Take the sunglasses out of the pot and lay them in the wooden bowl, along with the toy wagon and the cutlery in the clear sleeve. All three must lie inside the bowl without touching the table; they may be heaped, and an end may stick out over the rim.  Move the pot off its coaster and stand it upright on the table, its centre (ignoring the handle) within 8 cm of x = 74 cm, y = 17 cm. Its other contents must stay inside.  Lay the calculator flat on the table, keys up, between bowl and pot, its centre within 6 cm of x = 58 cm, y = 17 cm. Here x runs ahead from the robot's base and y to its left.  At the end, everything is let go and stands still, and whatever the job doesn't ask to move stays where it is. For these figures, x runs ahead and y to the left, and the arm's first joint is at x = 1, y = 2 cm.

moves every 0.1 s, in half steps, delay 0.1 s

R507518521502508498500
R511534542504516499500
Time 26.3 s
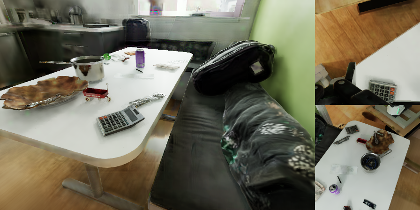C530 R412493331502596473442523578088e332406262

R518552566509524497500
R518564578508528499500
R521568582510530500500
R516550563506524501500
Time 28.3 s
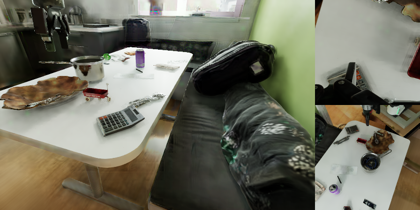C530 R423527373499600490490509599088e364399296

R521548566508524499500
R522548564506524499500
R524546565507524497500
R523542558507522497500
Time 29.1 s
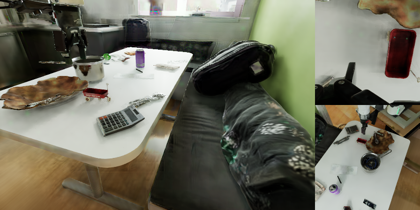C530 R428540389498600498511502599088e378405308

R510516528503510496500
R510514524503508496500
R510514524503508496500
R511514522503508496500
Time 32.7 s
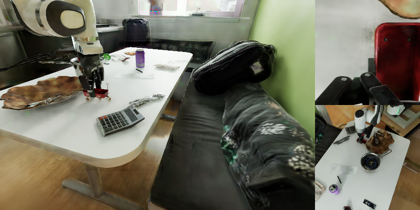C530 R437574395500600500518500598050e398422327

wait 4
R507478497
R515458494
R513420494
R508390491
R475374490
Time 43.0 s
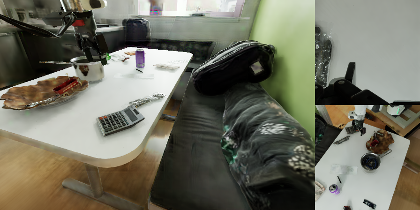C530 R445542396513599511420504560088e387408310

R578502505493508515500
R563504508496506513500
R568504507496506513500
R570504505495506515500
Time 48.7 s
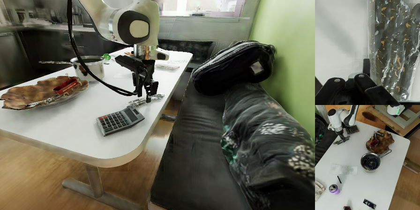C530 R488578394496600500433497574054e421445323

R517512507499502492460
R517514505499502494461
R513516504499502494463
R510514504501502496463
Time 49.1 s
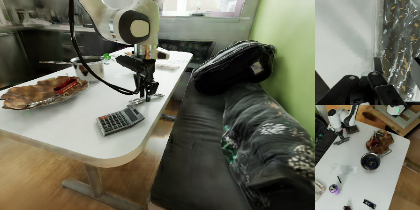C530 R489578395498600500433499574037e421446324

R506514503500502498463
R504514501
R502512500
R500510498
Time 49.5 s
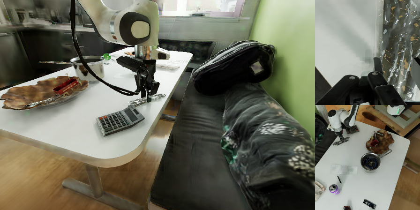C530 R490578396499600500434500575038e422447324

R498508498
R490494509
R483482519
R474452524
R467424525
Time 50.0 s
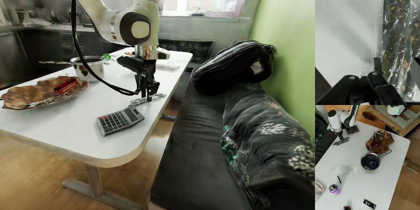C530 R490578397500600500434500575037e421447325

R462390520
R457358513
R449340504
R449370492497500506490
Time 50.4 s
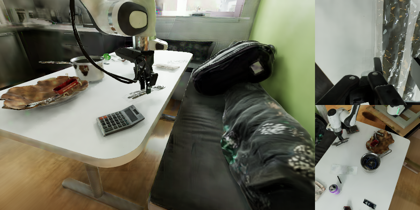C530 R489569403502600501434501575037e419443325

R439374486497500508490
R438392484496500510490
R436396483496500510490
R442418482496500510490
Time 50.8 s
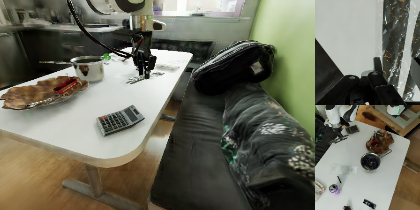C530 R487555405503600501434502575037e414435324

R449438479498500510490
R453458478498500510490
R455468476498500510490
R457472479498500510490
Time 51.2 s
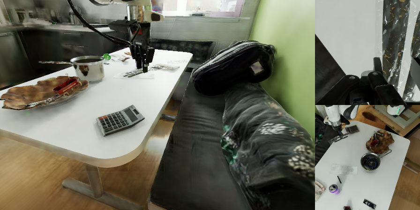C530 R486549406503600501434502575037e412432323

R461470479499500508490
R466468482499500506490
R476468486
R486476489
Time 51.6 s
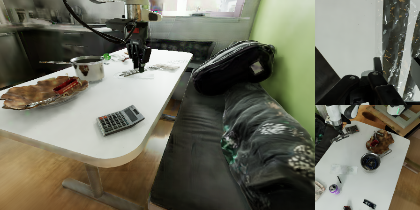C530 R482549404500600500435500576037e411430322

R495486493
hold
R504506503
R505508505
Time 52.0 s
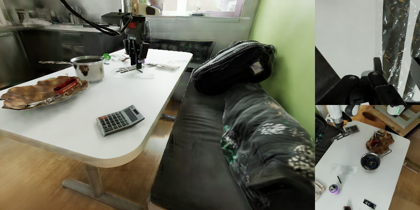C530 R480545402500600499434500575037e409427320

R507506509
R507506509
R507506509
R507506509
R507506509
R507504509
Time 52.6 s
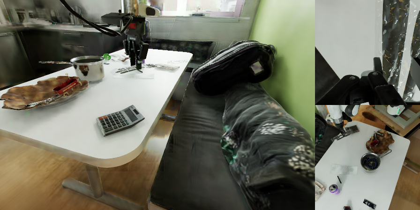C530 R479545402500600499434500575037e409427320

R509504510
R509502510
R507500507
R503500505
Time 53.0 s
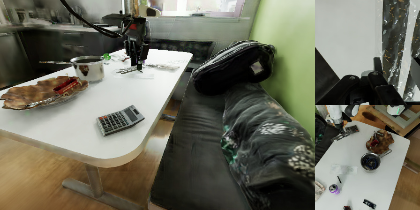C530 R480546402500600500434500575037e410427320

hold
hold
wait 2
R472500497500496502490
R446502495501494504490
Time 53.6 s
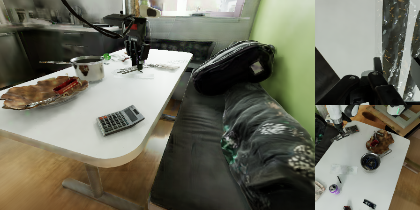C530 R480546403500600500434500575037e410428321

R418504493503492507490
R399502483505490507490
R393496474503490505490
R388490465503490505490
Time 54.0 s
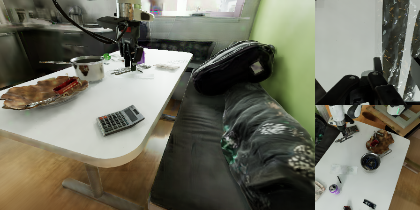C530 R473548406497600502431496572037e409427321

R387486461503490505490
R387486459503490505490
R387486457503490505490
R387488457503490505490
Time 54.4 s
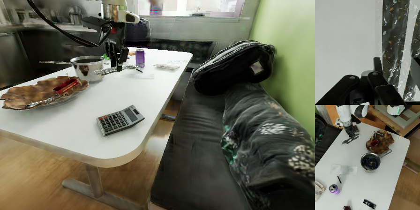C530 R456549406492600505427491568037e404421319

R389488457503490505490
R391490458503490505490
R391490460504490503490
R393490460504490503490
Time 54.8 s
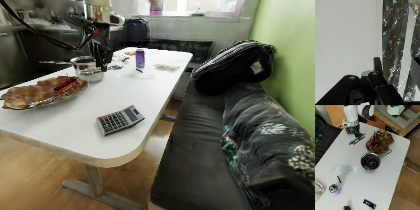C530 R443549405488599507424487564037e399417317

R393490460504490503490
R395490458504490503490
R399490459504490503490
R399490459504490503490
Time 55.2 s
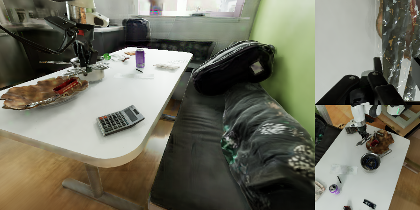C530 R425550404483598509421481558037e393413315

R401490459504490503490
R401492461504490501490
R403492462504490501490
R403492462504490501490
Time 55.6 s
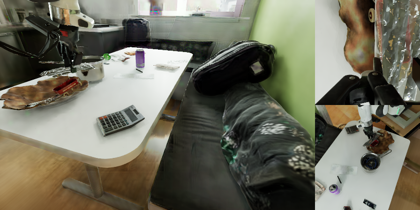C530 R410550403479597511419476553037e389410313

R405492460504490501490
R407494460502488498490
R409498461502488498490
R411500463502488498490
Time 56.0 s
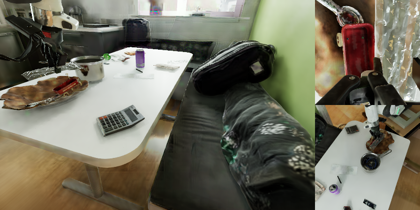C530 R394551402474596512417472548037e384408313

R429524466502492498490
R446546469503494496490
R460562471
R471552479500498498466
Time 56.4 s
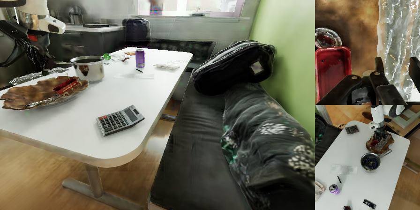C530 R383554399473595513415470544031e382407313

R482554485500498500473
R496550489498498500480
R500500500500500500486
R500500500500500500494
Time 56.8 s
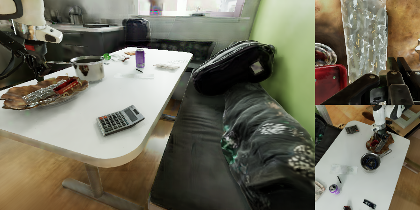C530 R380560398472595514415469543006e385410316

R502490502
R500492498
R499494496
R499494496
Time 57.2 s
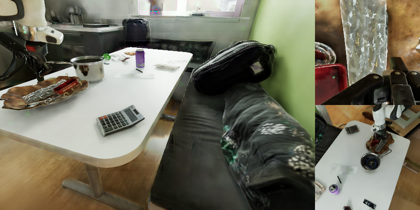C530 R380561399472595514416469543001e386411317

R500498488497500495540
R504504478495498493540
R505508470494498489540
R506512463492498487540
